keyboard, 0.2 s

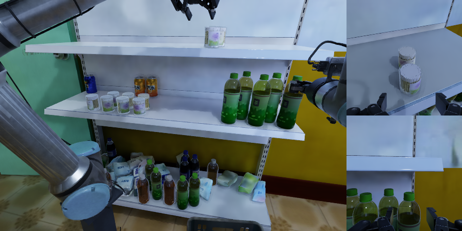R 425 150 585, 29 7 95, 96 0 -29, 56. L 93 -50 697, 44 63 64, 83 0 -56, 79. Camera 908, 0 40 92, 100 1 0

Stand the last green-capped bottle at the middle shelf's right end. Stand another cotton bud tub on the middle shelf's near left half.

R> x1 L> f1
